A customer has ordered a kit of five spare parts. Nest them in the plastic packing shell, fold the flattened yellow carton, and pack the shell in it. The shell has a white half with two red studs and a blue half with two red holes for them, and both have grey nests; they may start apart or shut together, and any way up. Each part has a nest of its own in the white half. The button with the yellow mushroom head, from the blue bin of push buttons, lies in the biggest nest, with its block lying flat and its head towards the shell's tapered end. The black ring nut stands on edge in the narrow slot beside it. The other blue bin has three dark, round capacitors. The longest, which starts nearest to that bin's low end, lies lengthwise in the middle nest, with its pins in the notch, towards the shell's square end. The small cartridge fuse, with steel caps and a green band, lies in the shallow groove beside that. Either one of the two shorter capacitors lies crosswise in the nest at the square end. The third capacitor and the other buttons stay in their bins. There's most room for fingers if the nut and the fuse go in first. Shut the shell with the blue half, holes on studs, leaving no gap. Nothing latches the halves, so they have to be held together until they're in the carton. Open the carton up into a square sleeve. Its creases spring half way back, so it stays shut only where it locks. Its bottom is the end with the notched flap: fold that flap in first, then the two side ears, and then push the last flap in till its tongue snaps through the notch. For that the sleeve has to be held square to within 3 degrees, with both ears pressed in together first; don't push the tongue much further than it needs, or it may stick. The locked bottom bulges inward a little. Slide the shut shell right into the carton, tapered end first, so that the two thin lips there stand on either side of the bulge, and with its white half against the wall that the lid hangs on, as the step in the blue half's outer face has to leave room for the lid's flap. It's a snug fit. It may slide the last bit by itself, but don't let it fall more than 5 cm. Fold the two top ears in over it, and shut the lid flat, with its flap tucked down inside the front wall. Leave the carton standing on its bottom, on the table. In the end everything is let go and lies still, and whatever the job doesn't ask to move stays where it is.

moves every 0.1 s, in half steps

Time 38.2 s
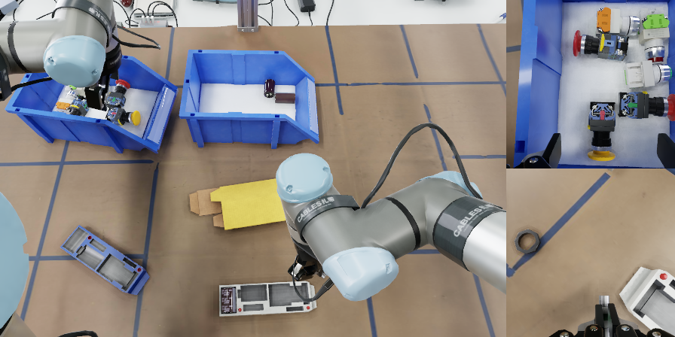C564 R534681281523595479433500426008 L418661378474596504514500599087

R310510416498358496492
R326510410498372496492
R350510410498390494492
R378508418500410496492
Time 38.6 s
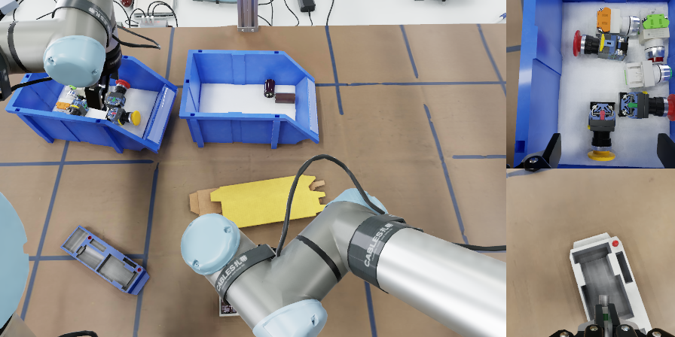C564 R513682272532594494481500402008 L418661378474596504514500599087

R412506436500434496492
R444504458500458498492
R468502474500476498492
R484502488500488498492
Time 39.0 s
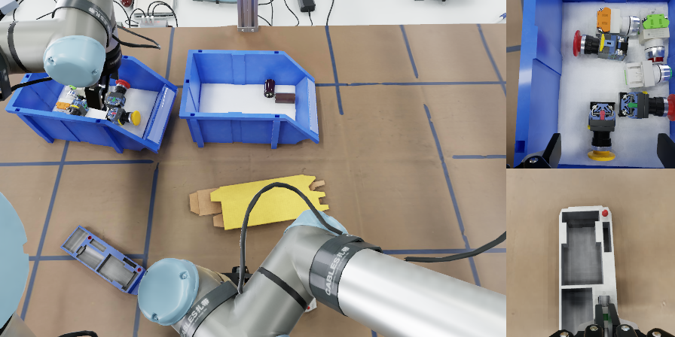C564 R504683265534594501503500400008 L418661378474596504514500599087

R492502494
hold
hold
hold
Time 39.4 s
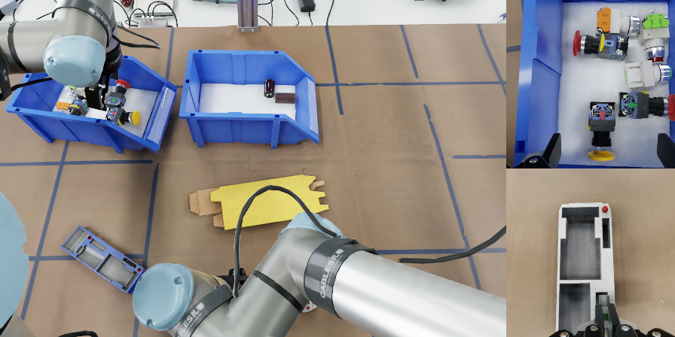C564 R504683265534594501504500400008 L418661378474596504514500599087

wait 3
R502500502
R502502504
R502502504
R502504504
R500506502
R500508500
R500508500
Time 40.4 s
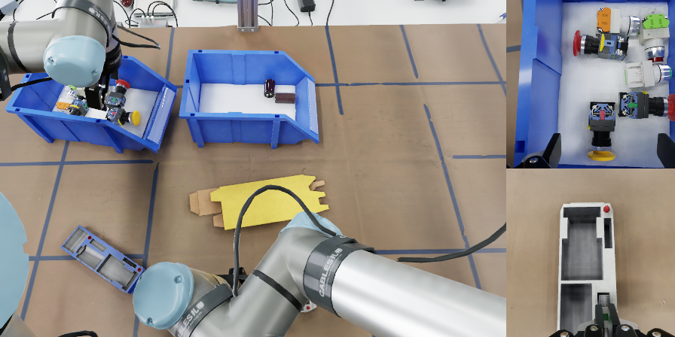C564 R504683265534594501504500400008 L418661378474596504514500599087

R502508500
R502506500
R502504500
hold
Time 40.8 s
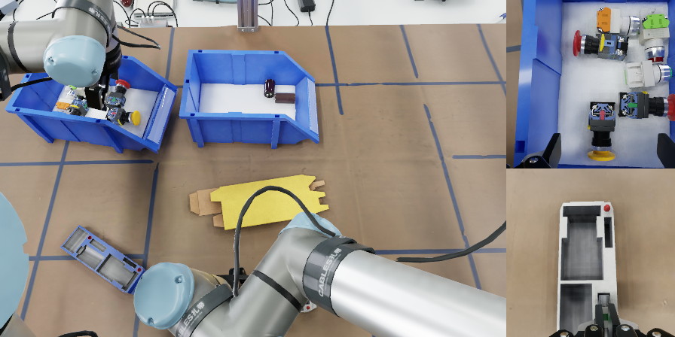C564 R504684265534594501504500400008 L418661378474596504514500599087

hold
hold
R500500498500500502514
R500500498500500502510
R500500498500500502510
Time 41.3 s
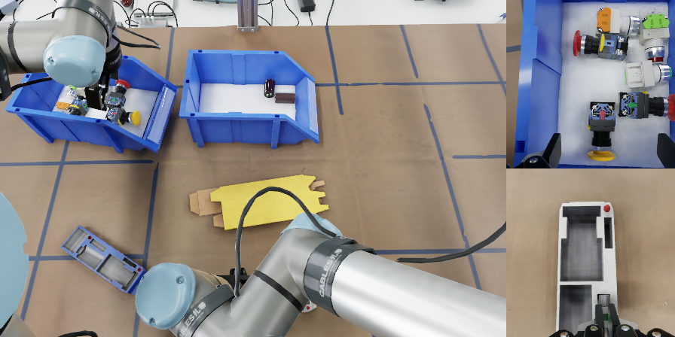C564 R504684265534594501504500400012 L418661378474596504514500599087

R498498500500500502510
hold
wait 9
R500488500
R502478500
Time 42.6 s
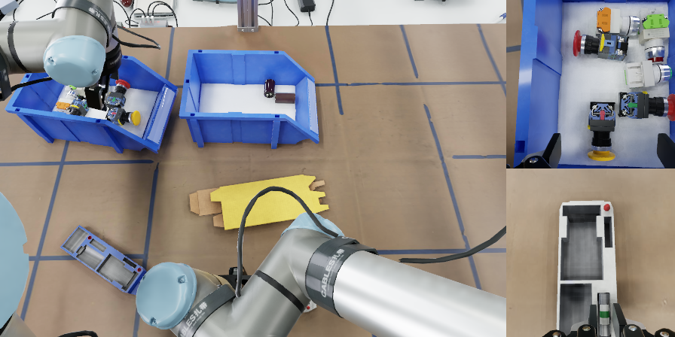C564 R504684265533594501504500400018 L418661378474596504514500599087

R502468500
R500460500500500500525
R500456500500500500525
R500458500500500500525
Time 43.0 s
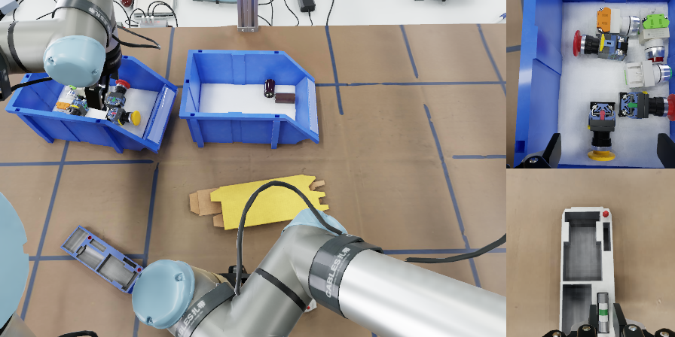C564 R504679265534594501504500400024 L418661378474596504514500599087

R500468500500500500525
R500478500500500500512
R500488500
R500494500
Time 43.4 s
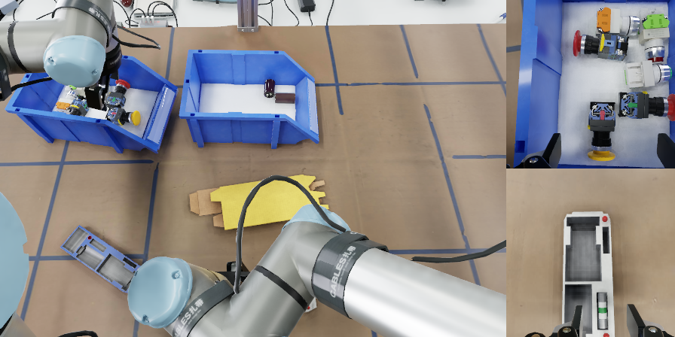C564 R504677265534594501504500400043 L418661378474596504514500599087

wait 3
R496486528
R490450602504502502500
R495398700508504502500
R498406688508504502500
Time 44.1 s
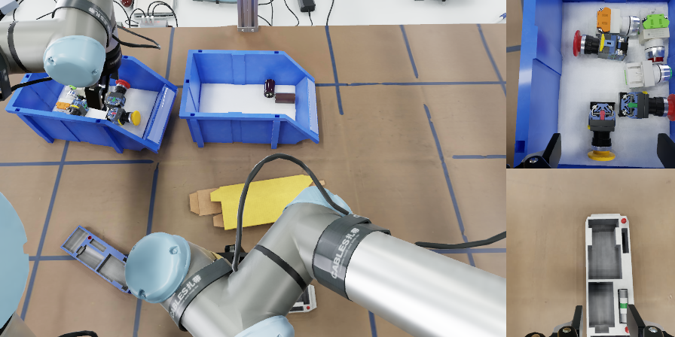C564 R503671276533594502504501400043 L418661378474596504514500599087

R521366756510504500500
R525394698508504500500
R555364742510504498500
R548396684508504498500
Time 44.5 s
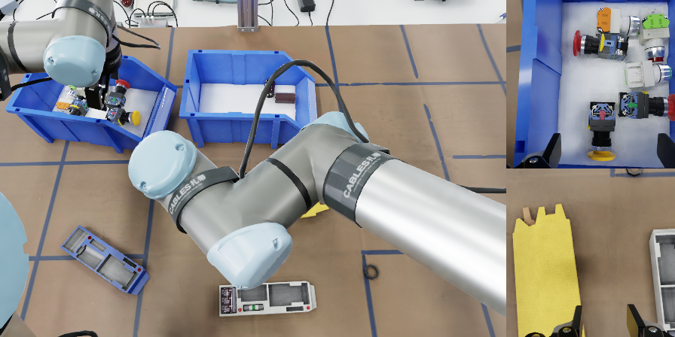C564 R505656303533594506502505400043 L418661378474596504514500599087

R571380700508504498500
R570394672506504498500
R556420628
R540448582
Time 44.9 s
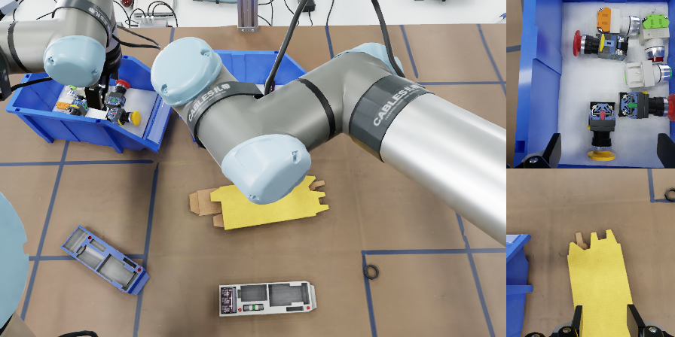C564 R513643323533594508500508400043 L418661378474596504514500599087

R522472544
R512488522
R506496510
R502500506
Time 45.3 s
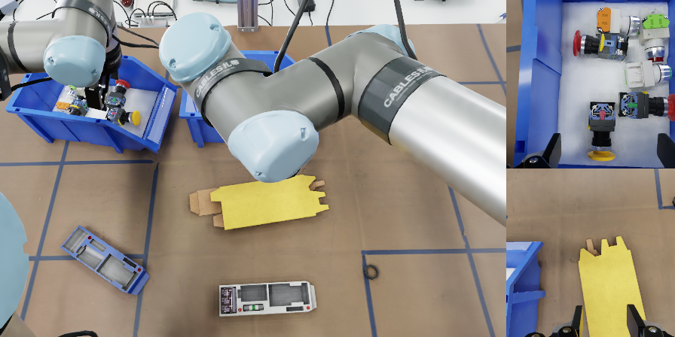C564 R515641327534594508500508400043 L418661378474596504514500599087

hold
hold
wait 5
R500506526
R500522600504502500500
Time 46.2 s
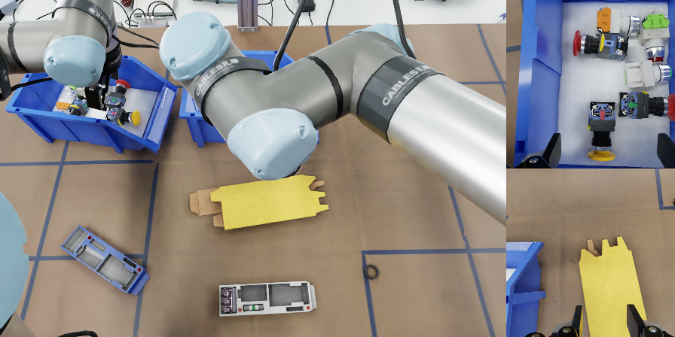C564 R515641329534594508500508400043 L418661378474596504514500599087

R509546700508504500500
R529578796512506500500
R529570758512504500500
R526556692508502500500
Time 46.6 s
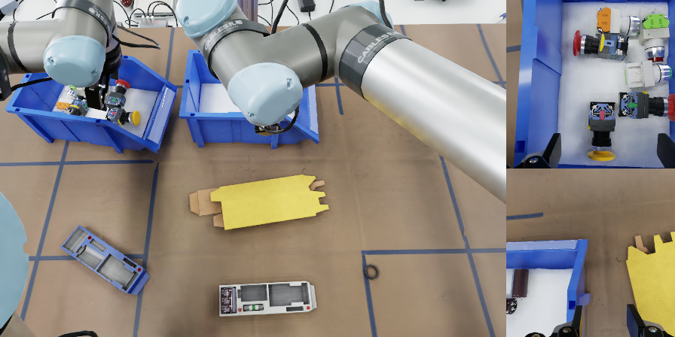C564 R516648356534593511498512401043 L418661378474596504514500599087

R547572708510504500500
R563584720510504498500
R556572684508504498500
R554566660508504498500
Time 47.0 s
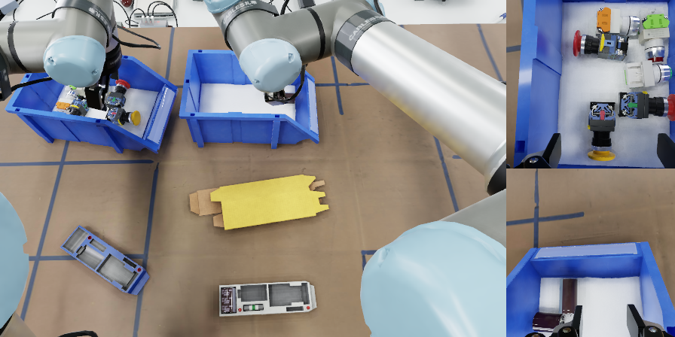C564 R522657379535593514497516401043 L418661378474596504514500599087

R540544604
R526526564
R516514536
R508506518
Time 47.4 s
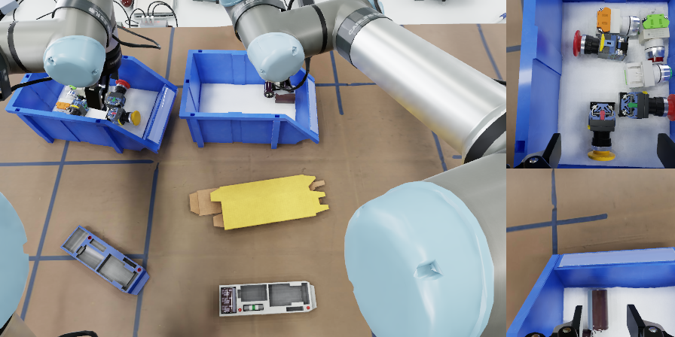C564 R525661389535592515496517402043 L418661378474596504514500599087

R504502510
R502502506
R502500504
hold
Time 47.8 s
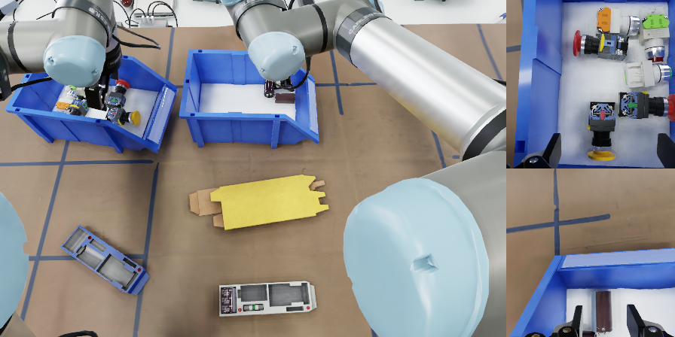C564 R526661390535592515496518402043 L418661378474596504514500599087

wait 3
R498512500
R498524502
R496534504
R498536504
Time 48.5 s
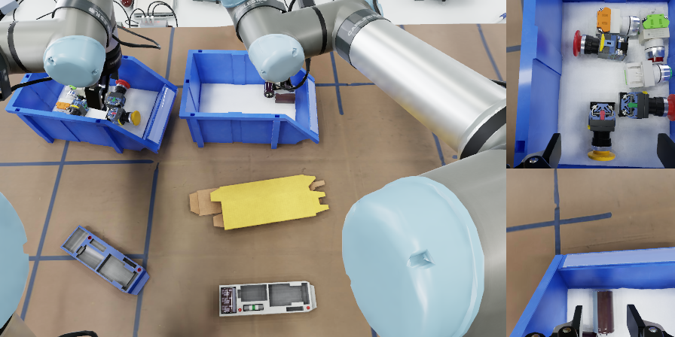C564 R526663390535592515496518402043 L418661378474596504514500599087

R498540504
R498542504
R498546504
R496548506
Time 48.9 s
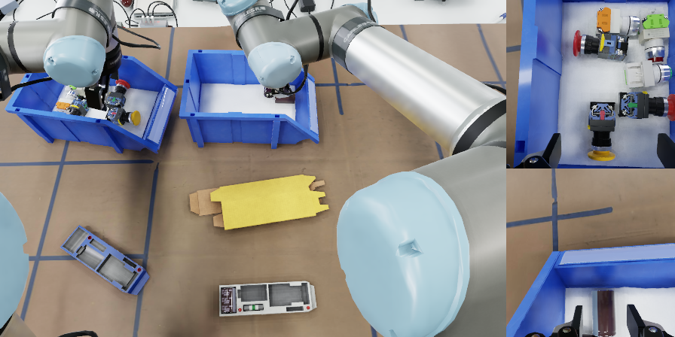C564 R525667391535592515496518402043 L418661378474596504514500599087

R496548506
R498548506
R498550506
R500550504
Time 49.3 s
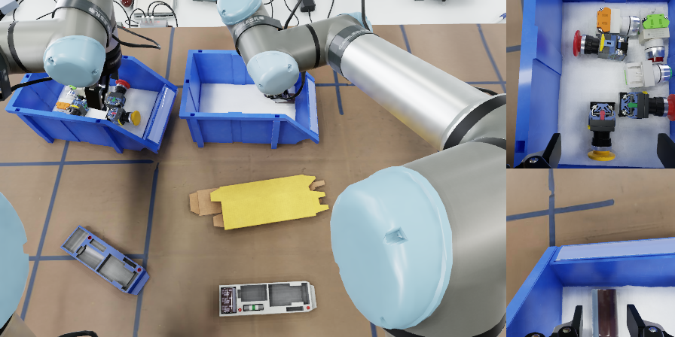C564 R525673392535592515496518402043 L418661378474596504514500599087

R500550506
R500552506
R500544504
R500534502
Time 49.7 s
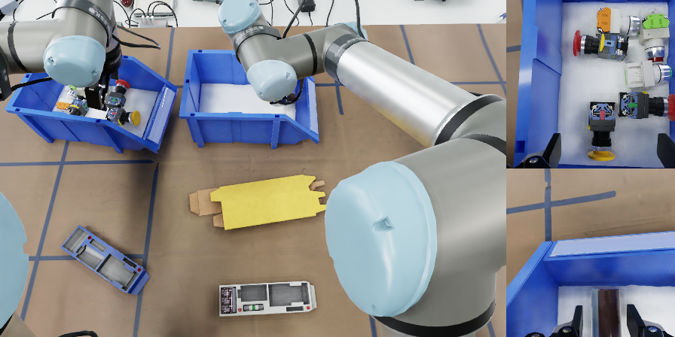C564 R525678393535592515496518402043 L418661378474596504514500599087

R500522500
R500514500498500500470
R502508498498500500470
R502504498498500500470
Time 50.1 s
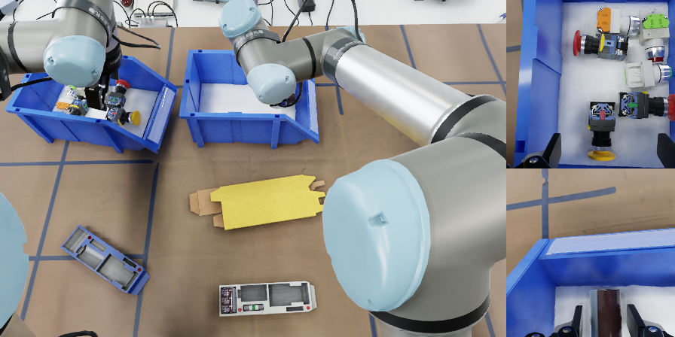C564 R525681393535592515496517402036 L418661378474596504514500599087

R500502498
R500500500500500500484
R500500500500500500485
R500498500500500500485
R500498500500500500485
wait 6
R500488498
R498476496
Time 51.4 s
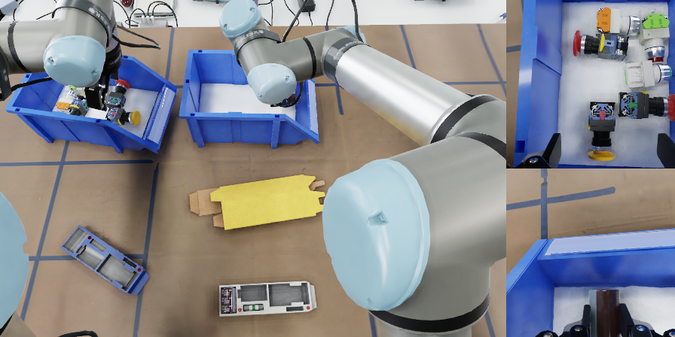C564 R525681393535592515496517402028 L418661378474596504514500599087

R498468494
R498458494
R498454494
R498450494
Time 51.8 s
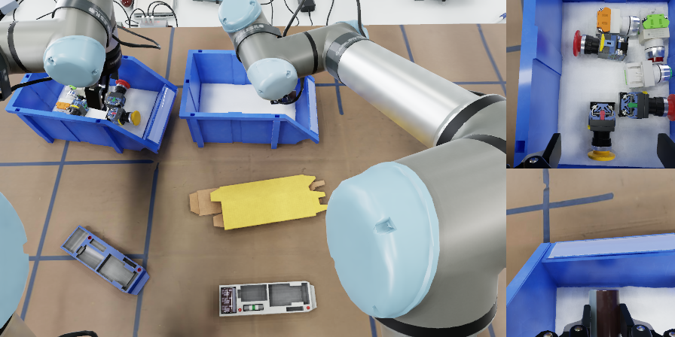C564 R525677392535592514496517402028 L418661378474596504514500599087

R498448494
R498450494
R498450494
R498448496
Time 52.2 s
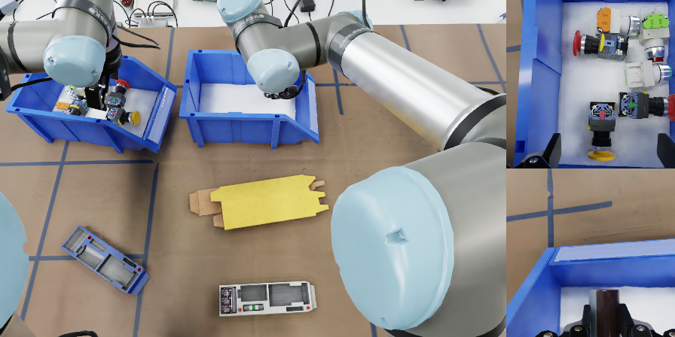C564 R525671391535592514496517402028 L418661378474596504514500599087

R498454496
R498466498
R500476500
R500486500
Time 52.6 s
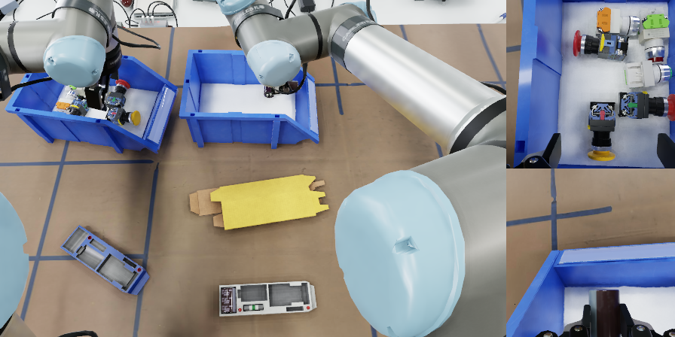C564 R525667391535592514496517402028 L418661378474596504514500599087

R500492500
R500494500
R500496500
hold
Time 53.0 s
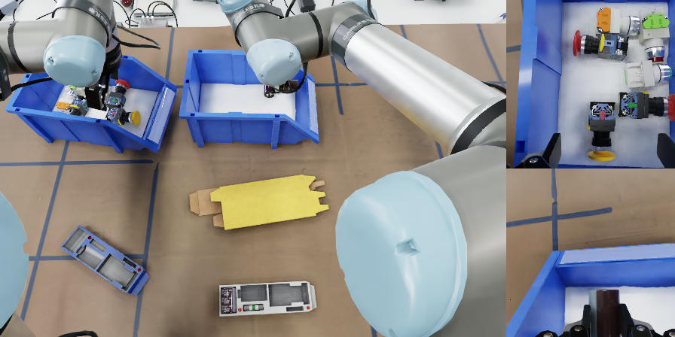C564 R525666391535592515496517402028 L418661378474596504514500599087

hold
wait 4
R490484476
R466440414496498502490
R444386324492496502490
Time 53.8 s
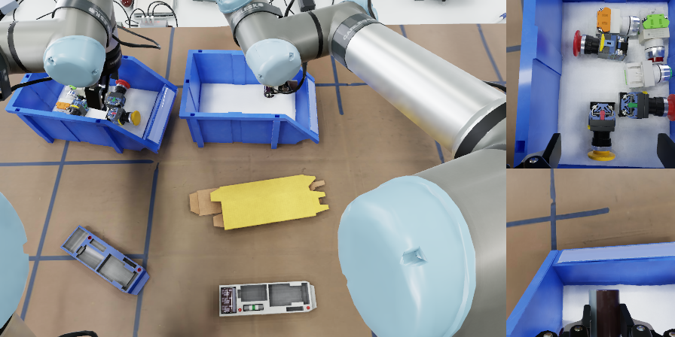C564 R524665390535592515496517402028 L418661378474596504514500599087

R448396334492496502490
R443364264488494502490
R460398316492496500490
R465384264490496500490
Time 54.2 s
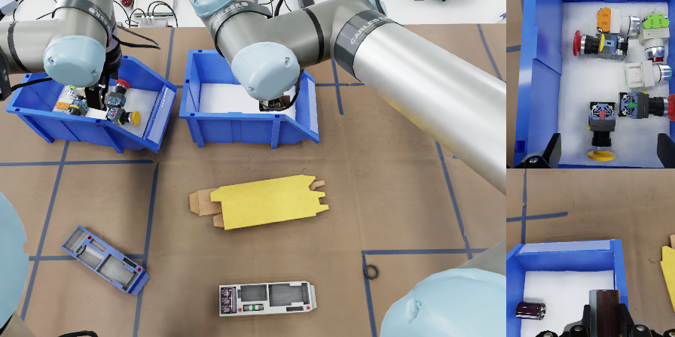C564 R517648364534593512498513401028 L418661378474596504514500599087

R478414318492496500490
R487412294492496500490
R496428320492496500490
R498448364494498500490
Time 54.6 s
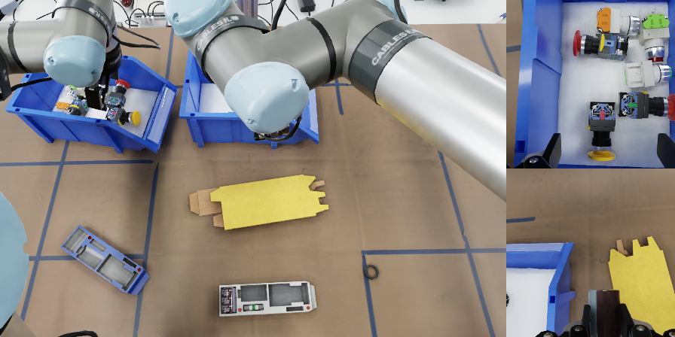C564 R515639343534594510500510401028 L418661378474596504514500599087

R500468410
R500484450
R500492474
R500498488
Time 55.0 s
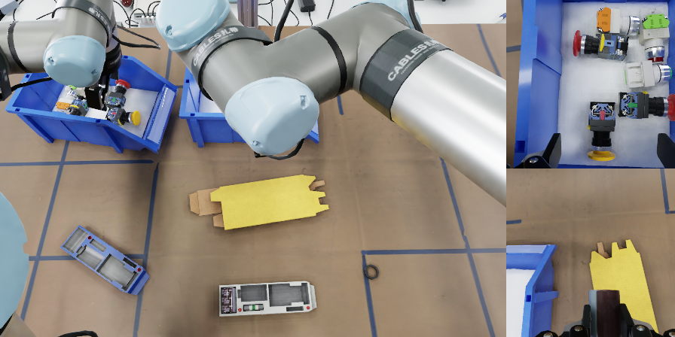C564 R515635332534594509500509400028 L418661378474596504514500599087

R500500494
hold
hold
hold
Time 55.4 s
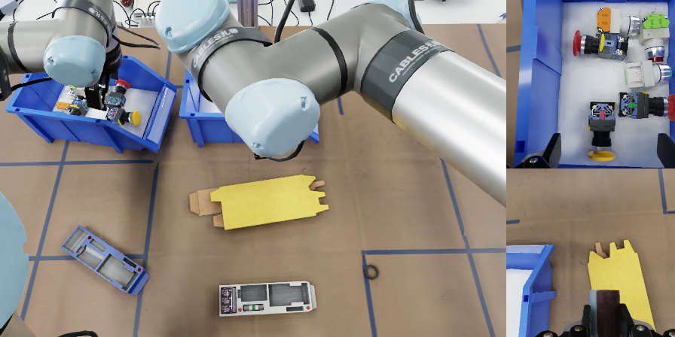C564 R515635332534594508500509400028 L418661378474596504514500599087

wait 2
R492514488
R472552450498498500490
R448604392494496502490
R430658324492496502490
R440638344492496502490
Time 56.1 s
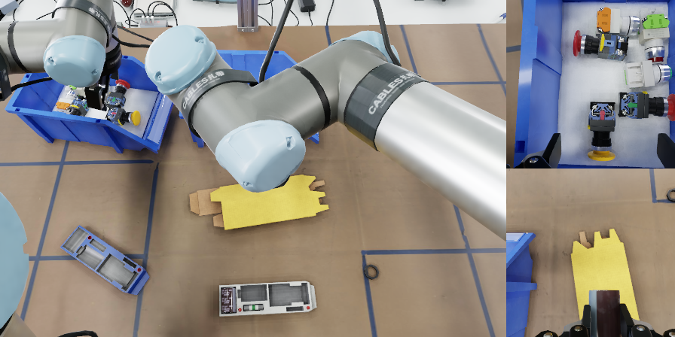C564 R509645321533594507501507400028 L418661378474596504514500599087

R443664300492496502490
R459676268490496500490
R472642308492496500490
R487646290492496498490
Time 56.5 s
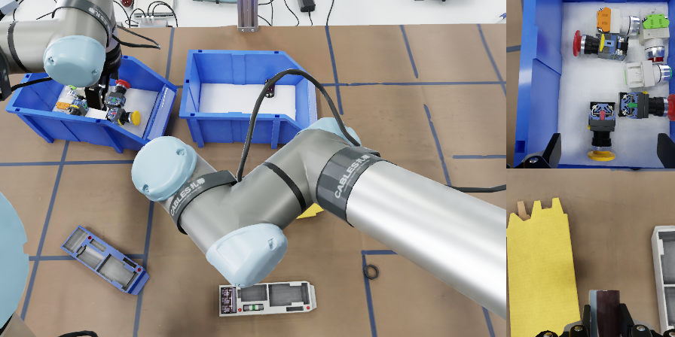C564 R504665297533594503503503400028 L418661378474596504514500599087

R503632302494496498490
R512610330494496498490
R512578378
R510546424
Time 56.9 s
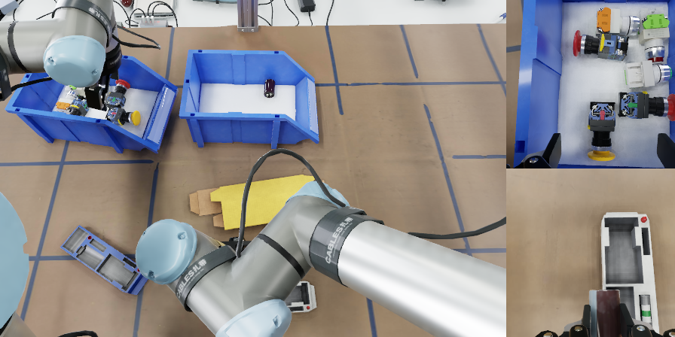C564 R504677277534594502504500400028 L418661378474596504514500599087

R506524460
R502510480
R500504492
hold
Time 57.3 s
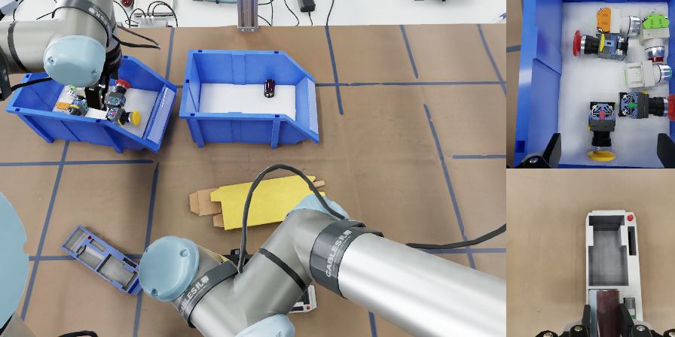C564 R505680272534594501505499400028 L418661378474596504514500599087

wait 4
R500502500
R500502500500502500490
R500506500
R500508500
R500510500
R502510498
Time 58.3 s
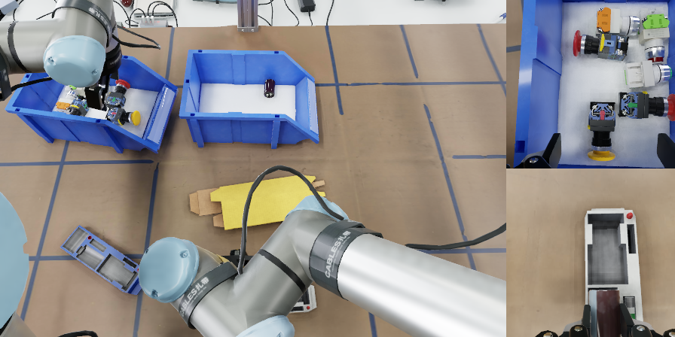C564 R504681272534594501504500400028 L418661378474596504514500599087

R502510498
R502510498
R502510500
R500510500
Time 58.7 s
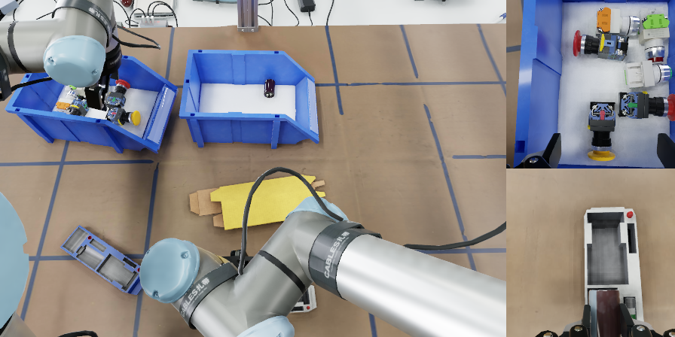C564 R505682272534594501504500400028 L418661378474596504514500599087

R500510500
R500510500
R502510500
R502510498
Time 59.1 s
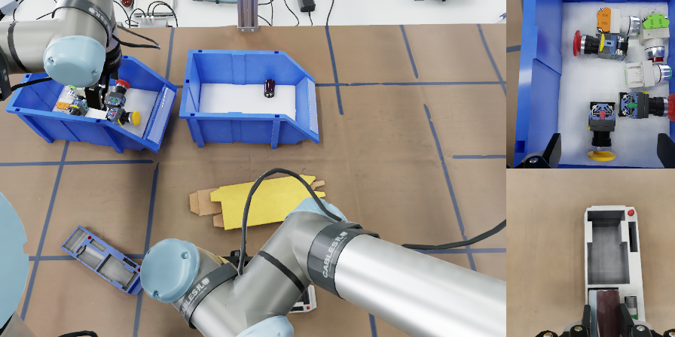C564 R504683272534594501504500400028 L418661378474596504514500599087

R502510498
R502510498
R502508500
R502506500
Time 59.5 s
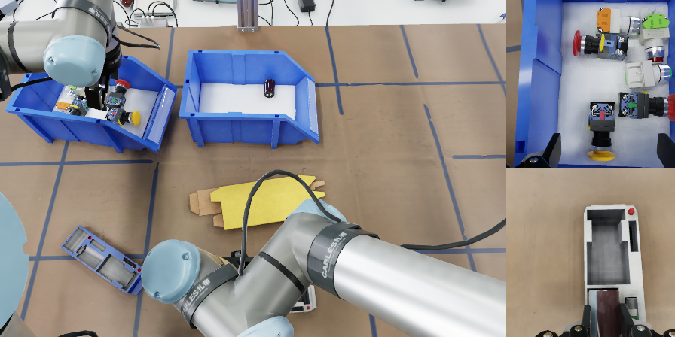C564 R505684272534594501504500400028 L418661378474596504514500599087

R500504500
hold
hold
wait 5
R500498502500500502514 L502512500498500502463
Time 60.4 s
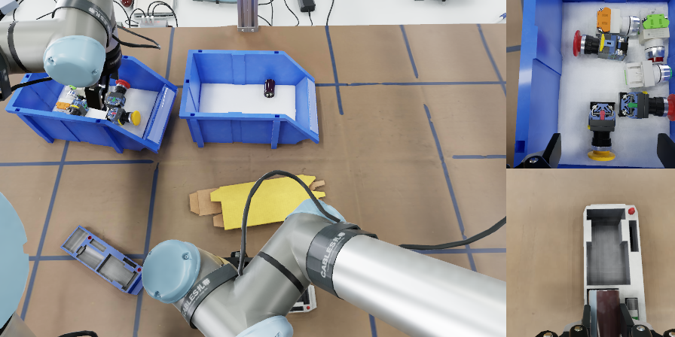C564 R505684272534594501504500400028 L418661378474596504514500599087

R500498502500500502508 L502524500498502502463
R500498504500500500508 L504536498496504502463
R500498502500500500508 L502534500
R502500502 L502538498496504500479
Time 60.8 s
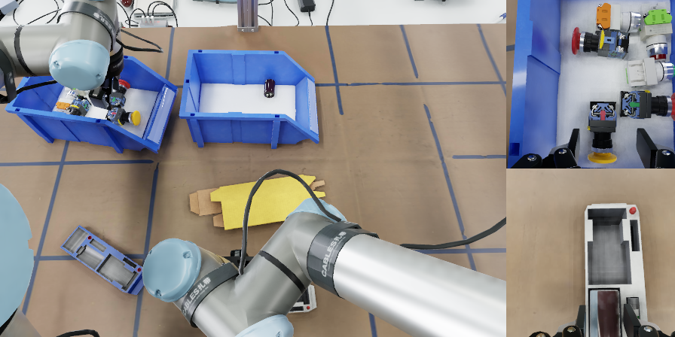C564 R505684272534594501504499400036 L418664378473596503515501599053

L502540498496504500495
L504544498
L504548496496504500500
L504544496
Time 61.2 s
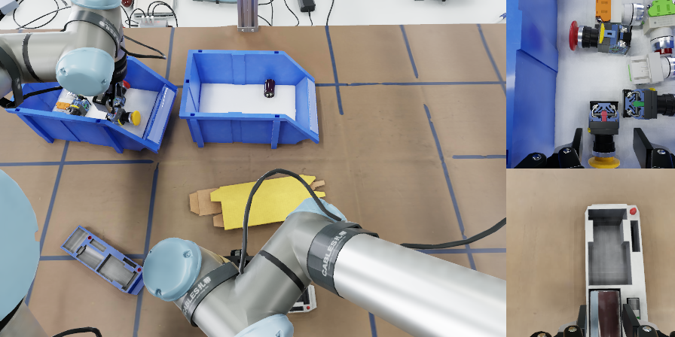C564 R505684273534594501504499400036 L418669378473596502516502599050

L504546496
L502546498
L502546498
R500488500 L500546498
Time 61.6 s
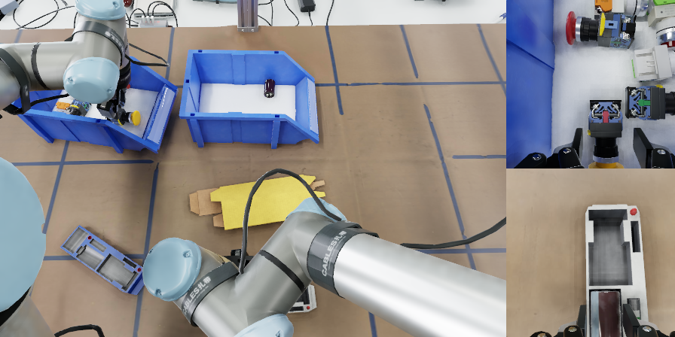C564 R505684273534594501504499400036 L419674378473596502517503598050

R500476500 L500546498
R500468500 L500544498
R498458500 L500534498
R498456500 L500524498
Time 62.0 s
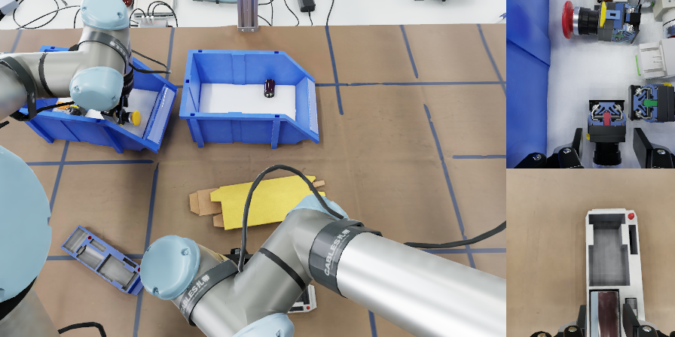C564 R505682273534594501504499400036 L419678378473596502517503598050

R498456500 L500514498
R498466500 L500508498500502500472
R500478498 L500504498500502500472
R500486498 L500502500500500500472
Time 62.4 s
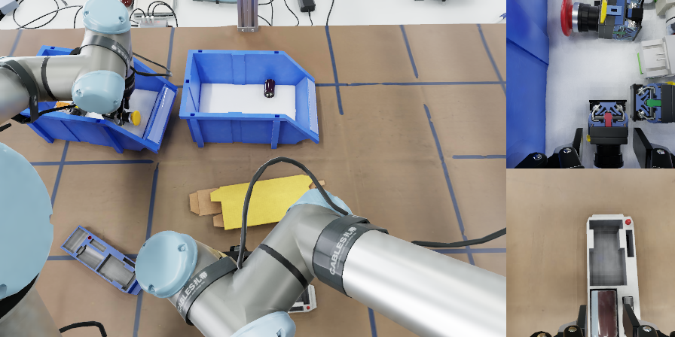C564 R505677273534594501504499400036 L419680378473596502518503598050

R500492498
R498496500 L500498500500500500483
L500498500500500500483
L500498500500500500483
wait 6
L500490502
L500482502
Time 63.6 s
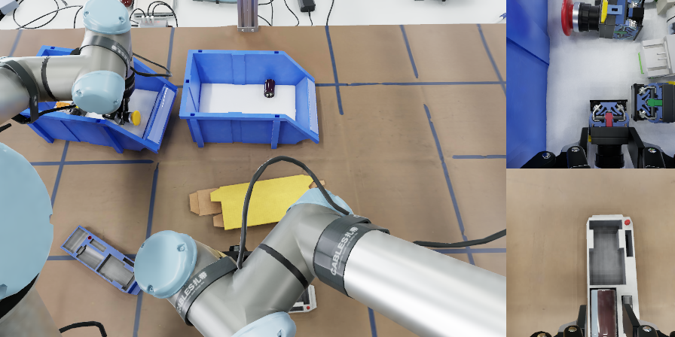C564 R505676273534594501504499400036 L419680378473596502518503598039

L500474502
L500470502
L500470502
L500472502
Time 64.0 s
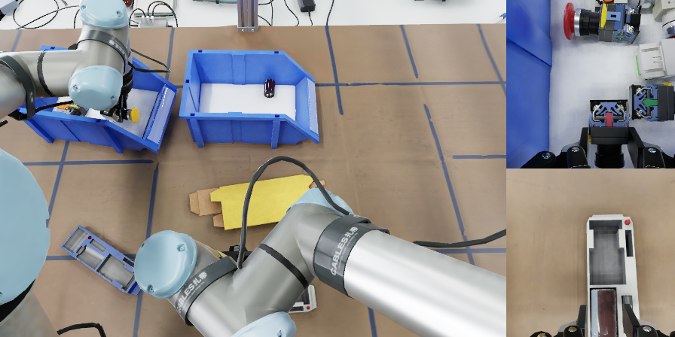C564 R505676273534594501504499400036 L419677378473596502518503598039

L500474502
L500478502
L500480502
L500482502
